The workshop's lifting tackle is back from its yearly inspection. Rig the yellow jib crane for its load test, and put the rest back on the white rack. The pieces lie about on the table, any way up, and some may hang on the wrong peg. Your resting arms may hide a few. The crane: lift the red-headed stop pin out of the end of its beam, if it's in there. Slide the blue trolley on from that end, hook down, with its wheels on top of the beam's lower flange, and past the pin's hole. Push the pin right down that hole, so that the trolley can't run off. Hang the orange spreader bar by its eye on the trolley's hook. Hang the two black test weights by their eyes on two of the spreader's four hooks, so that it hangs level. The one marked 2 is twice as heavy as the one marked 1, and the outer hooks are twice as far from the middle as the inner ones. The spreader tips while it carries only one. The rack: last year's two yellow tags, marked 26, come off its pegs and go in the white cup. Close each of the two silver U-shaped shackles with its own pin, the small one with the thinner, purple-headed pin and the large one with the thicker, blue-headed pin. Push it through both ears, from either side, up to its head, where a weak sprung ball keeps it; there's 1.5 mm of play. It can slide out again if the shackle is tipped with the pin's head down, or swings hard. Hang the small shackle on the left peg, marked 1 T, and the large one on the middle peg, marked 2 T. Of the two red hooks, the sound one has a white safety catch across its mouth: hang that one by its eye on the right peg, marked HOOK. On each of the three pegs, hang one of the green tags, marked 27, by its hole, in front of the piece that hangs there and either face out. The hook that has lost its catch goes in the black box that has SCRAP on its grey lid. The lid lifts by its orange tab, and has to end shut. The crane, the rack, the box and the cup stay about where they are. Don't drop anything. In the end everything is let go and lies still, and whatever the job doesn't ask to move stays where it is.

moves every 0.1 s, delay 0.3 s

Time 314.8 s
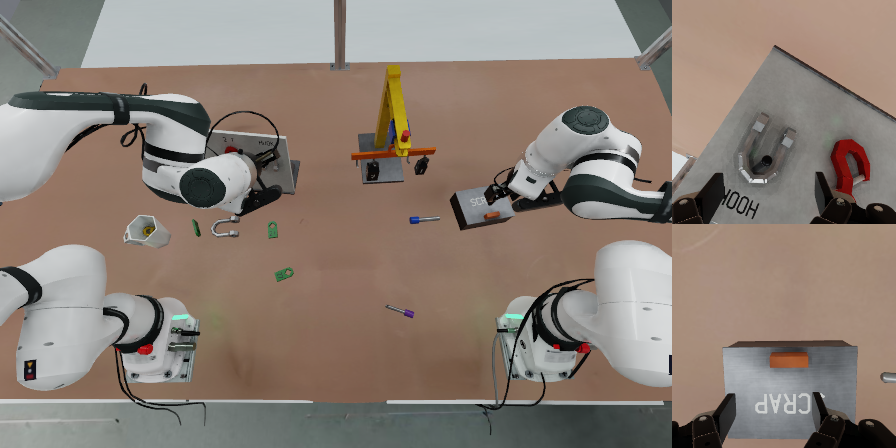C569 R622703342503600501402503482068e707598269 L450681364502578562408526471077e364565273

L507497504496522512500
L506496505497519510500
L506495506498515508500
L505495506499512506500
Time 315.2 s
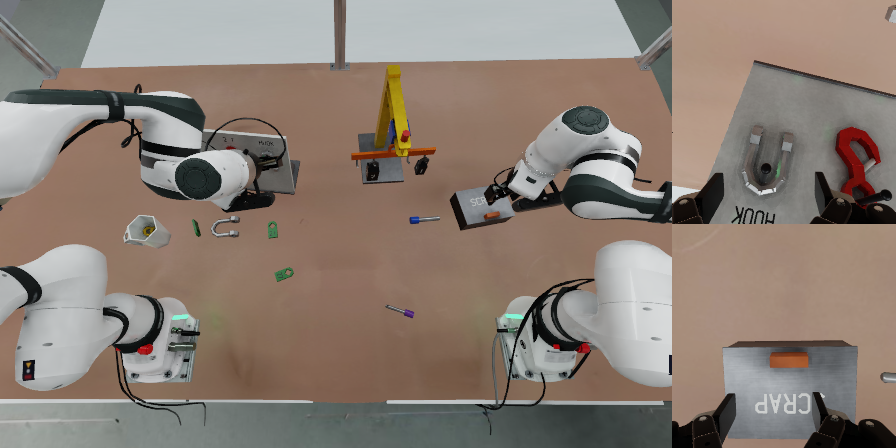C569 R622703342503600501402503482068e707598269 L451682363505582557400508496077e363565274

L505495506499509504500
L505495506499507503500
L505495506500505501500
L504495506500503500500
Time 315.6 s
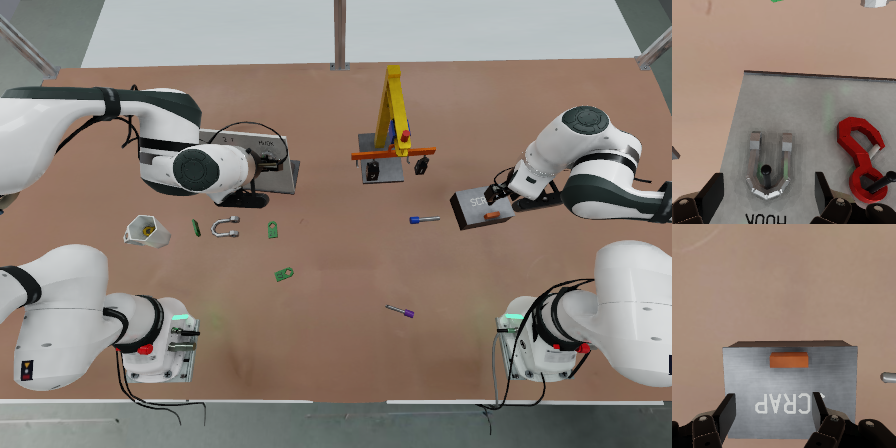C569 R622703342503600501402503482068e707598269 L452682363505584555400501508077e362565275

L504495506
L504495506
L504495506
L504495506
